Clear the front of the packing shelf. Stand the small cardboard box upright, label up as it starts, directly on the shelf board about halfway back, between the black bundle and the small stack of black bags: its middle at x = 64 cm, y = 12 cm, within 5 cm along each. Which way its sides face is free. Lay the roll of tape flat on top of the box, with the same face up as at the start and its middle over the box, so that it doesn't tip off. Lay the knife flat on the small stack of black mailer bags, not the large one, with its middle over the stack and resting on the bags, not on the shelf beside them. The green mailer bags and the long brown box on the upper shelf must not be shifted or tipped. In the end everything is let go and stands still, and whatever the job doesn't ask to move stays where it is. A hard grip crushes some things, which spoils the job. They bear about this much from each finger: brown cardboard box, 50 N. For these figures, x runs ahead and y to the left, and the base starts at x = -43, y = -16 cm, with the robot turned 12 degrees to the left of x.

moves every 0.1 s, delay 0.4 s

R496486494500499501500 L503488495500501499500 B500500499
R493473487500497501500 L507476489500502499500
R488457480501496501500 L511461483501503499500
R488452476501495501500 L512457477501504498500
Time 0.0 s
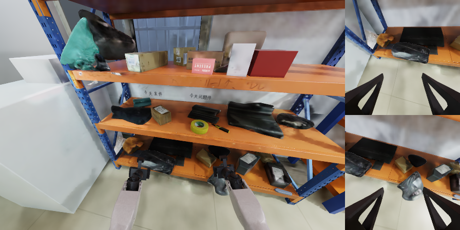C533 R585687364507562579599488501089e578656212 L444689363494563577599512498090e450656212 E500533

R485449475501495502500 L513455475501505498500
R486449475500495502500 L513455476501504498500
R486449476500495502500 L512454477501504498500
R487450475501495502500 L514453477501504498500
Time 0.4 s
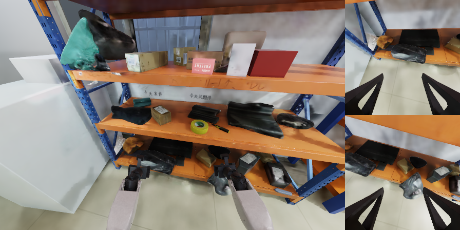C533 R582674359502561579599489505089e580656209 L446678359497563578599511495090e448656209 E500533

R494467484 L507471484
R494461480499496499500e604465507 L506469485500502500500e414475502
R490447473499494499500e610458512 L509463481499504499500e395467508
R484432467500492500500e614449518 L513445474500506499500e384458513
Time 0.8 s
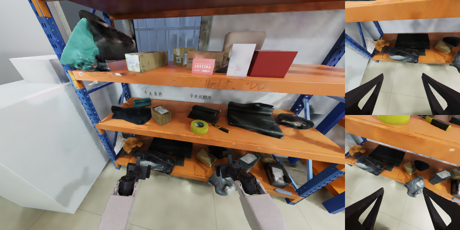C533 R574655350493560580599494513089e586654203 L452660351505561579599508488090e444655204 E500533

R478422460499491501500e614441523 L514432468500507499500e378448518
R475413456499490501500e610437529 L518423463500508499500e382443523
R473407452499489501500e604433534 L523417457499509498500e387439527
R470403448499488501500e596432538 L525411453499510498500e394436530
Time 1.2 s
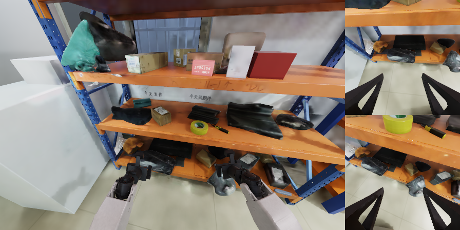C533 R571647344490559580599496515089e606649203 L454652346508561579599506485090e427651202 E500533

R468400445499488501500e587432542 L526407450499510498500e402434534
R470408448499488501500e573437541 L527405447498511498500e411434537
R473417452499489500500e561443539 L528405446498511499500e421436540
R481440463499492499500e550449532 L526415451499510499500e434442538
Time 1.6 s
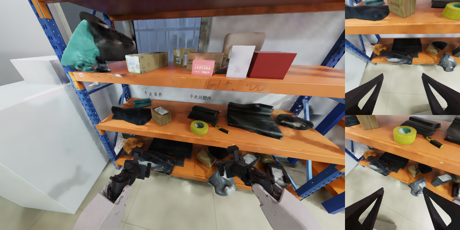C533 R567633339485559580598499520089e623640207 L457639342512559580598504482090e410645205 E500533

R490462477500495498500e541455523 L522427457499509500500e446448535
R497482489501498497500e525471512 L515450469500506501500e463462525
R502494499 L507471483501503502500e480477514
R501498501 L501489496
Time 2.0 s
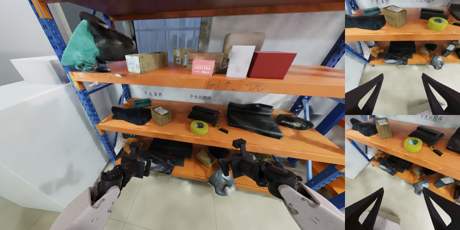C533 R560611328476559577596502528089e640628216 L462619333520558579597500475090e392633212 E500533

hold
R500498501
R500498501
R501498501
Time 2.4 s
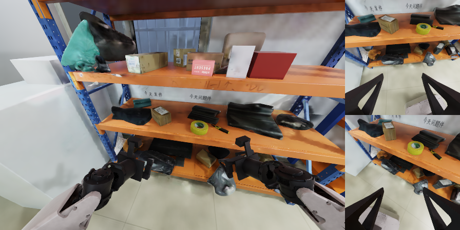C533 R558604323475559576595499532089e649618221 L467603323525558577595501468090e380621220 E500533

hold
hold
hold
B505501499
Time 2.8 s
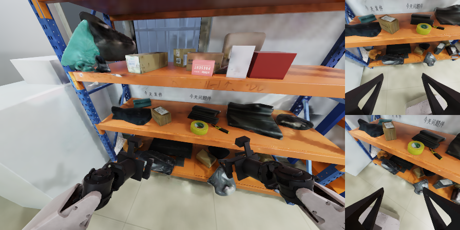C533 R558605323475559576595500532089e649618221 L467603324525558577595501469090e380621221 E500533

B510502498
B515503497
B518504497
B519504497
B519504497
B519504497
B519504496
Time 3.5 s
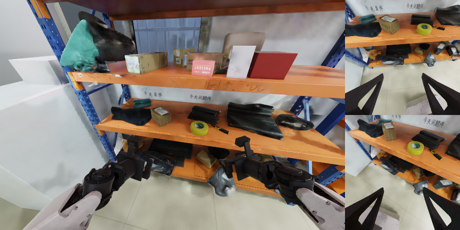C534 R561606324474559576594500533089e653620223 L470605324524558578595501470090e384623219 E500533

B519504497
B519504497
B519505496
B519505496
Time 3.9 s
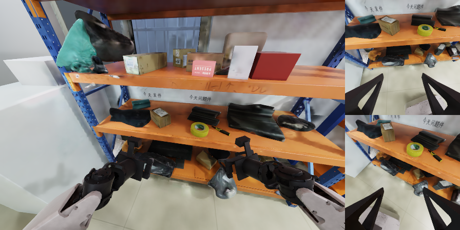C534 R561609321474559576595500533089e653623219 L471608320524558578595501470090e384627216 E500533

B519505497
B519504497
B519504497
B519504496
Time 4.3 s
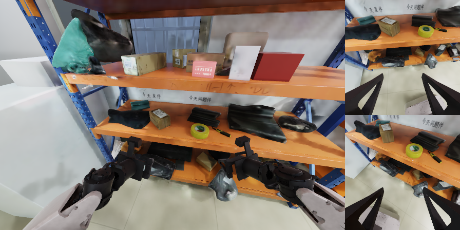C534 R559602324473559576594500534089e652615224 L468600323523558578596501471090e384619217 E500533

B519504496
B519505497
B519505497
B519505497
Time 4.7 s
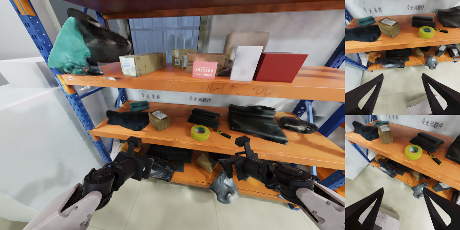C534 R558602318474559576595500532089e649616216 L467601319524558577595501469090e380620215 E500533

B519504497
B519504496
B519504496
B519504497
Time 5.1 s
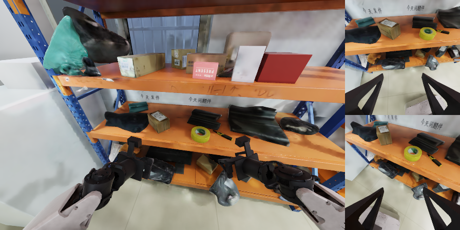C534 R559606324474559576594500533089e652619223 L469605323524558578596501470090e383623219 E500533

B519505497
B519505497
B519505496
B520504496
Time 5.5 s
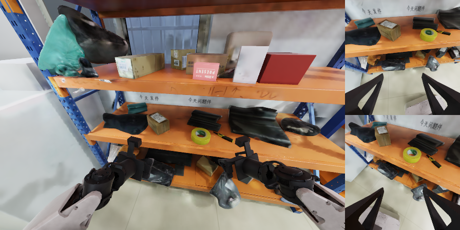C533 R558600324474559576595500532089e649614222 L467599324524558577595501469090e380618221 E500533

B520504496
B520504497
B519504497
B519505497
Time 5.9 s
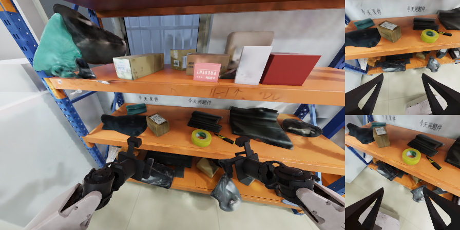C533 R562603320474559576595500532089e653617218 L471602320524558577595501470090e384620216 E500533

B519505497
B519505497
B519505497
B519504496
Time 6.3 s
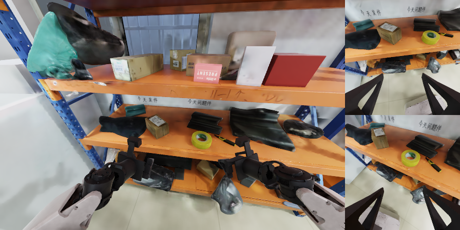C534 R560608325474559576595500532089e651622223 L469607325524558577595501469090e382626222 E500533

B519504496
B519504496
B519504497
B519505497
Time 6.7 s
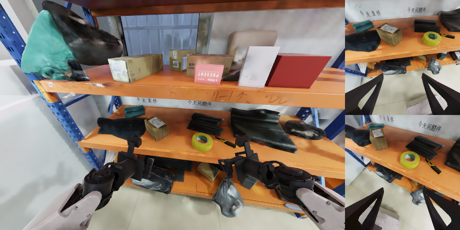C534 R559605323473559576594500534089e652618222 L468603321523558578596501471090e383622216 E500533

B519505497
B519505497
B519504497
B519504496
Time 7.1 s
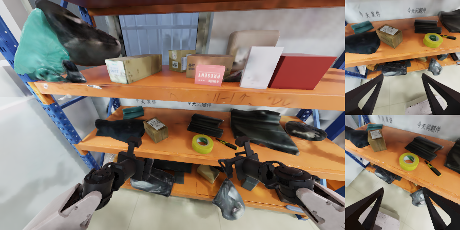C534 R560605325474559576595500532089e652619223 L470604324524558578595501470090e383622221 E500533

B519504496
B519505496
B519505497
B519505497
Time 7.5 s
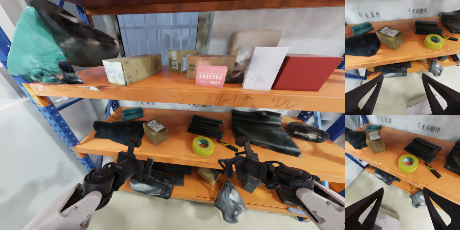C533 R561605329474559576595500532089e652619228 L470604329524558577595501470090e383622225 E500533

B519504497
B519504497
B519504497
B519505496
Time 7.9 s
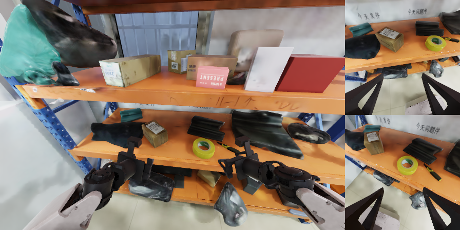C533 R560605324474559576595500533089e651619222 L469604323524558578595501470090e382623219 E500533

B519505496
B519505497
B519504497
B519504497
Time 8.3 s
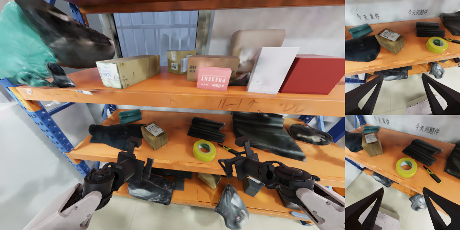C534 R564607326474559576595500532089e655621225 L473606326524558578595501470090e386625222 E500533

B519504496
B519505496
B519505496
B519505497
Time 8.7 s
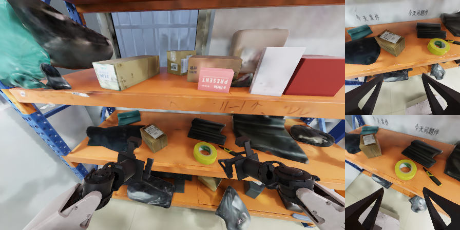C534 R557605323474559576595500532089e649619221 L467604323524558577595501470090e380622220 E500533

B519504497
B519504497
B519504497
B519505497
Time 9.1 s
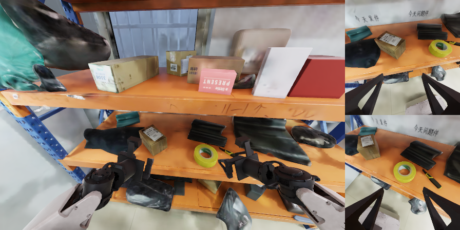C534 R558606326474559576595500532089e649620224 L467605326524558577595501470090e380623222 E500533

B519505497
B514504497
B509503498
B505502499
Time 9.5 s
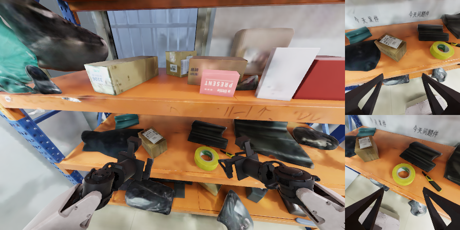C533 R559604325473559576594500534089e652618225 L468603324523558578596501471090e383621218 E500533

hold
hold
hold
hold
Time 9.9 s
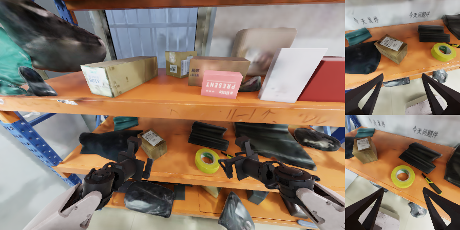C533 R560606324474559576595500532089e651620222 L469605324524558577595501470090e383624221 E500533

L511507510499502500500
L522515520498504501500
L531516531497506501500e509500545
L535514536498506501500e510497552
L542516538498506502500e517499556
L551520539498507502500e528505559
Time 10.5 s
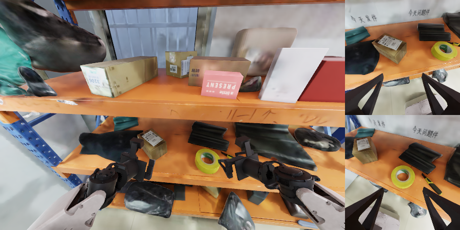C533 R560606324474559576595500532089e651620222 L472609325525561575595501468090e384624223 E500533

L562519537498506501493e539511561
L569516535498506501493e546512562
L574512531499505501490e551511562
L576510528499505501494e554508559
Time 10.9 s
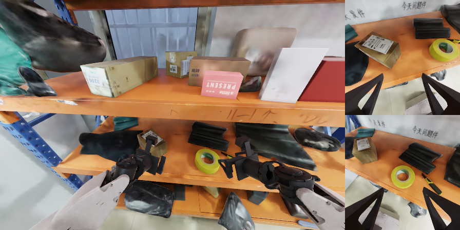C533 R560606324474559576595500532089e651620222 L483616334529564571592501462090e389626236 E500533

L576507525499505500491e557509552
L572505523500505500494e562514540
L568506521500504500491e564514531
L568510518498504501495e561509529
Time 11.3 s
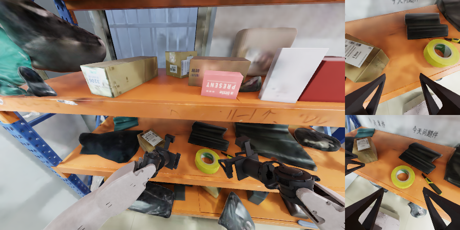C533 R560606324474559576595500532089e651620222 L502625343532567567590500457078e401631252 E500533

L560508515498504500494e550502527
L549503514e536495527
L525496509
L505494506
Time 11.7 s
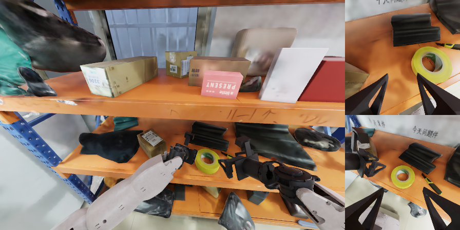C533 R560606324474559576595500532089e651620222 L528630351535569563587500452064e422635267 E500533

L497496504
L498498502
L498498501
hold
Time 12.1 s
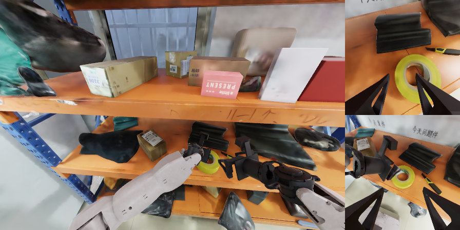C533 R560606324474559576595500532089e651620222 L541632354537569562586499449061e433635273 E500533

hold
hold
L502509504
L504520507
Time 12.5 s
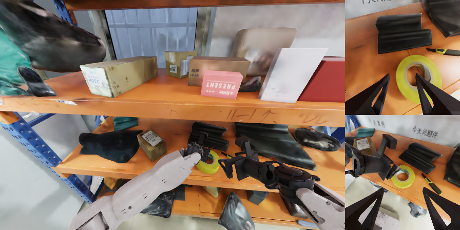C533 R560606324474559576595500532089e651620222 L541632354537569562586499449061e433635273 E500533

L503527508e488486511
L503526508e486483515
L498515510
L495508511
L500507501500501501460e495492506
L502504497499501501460e496493506
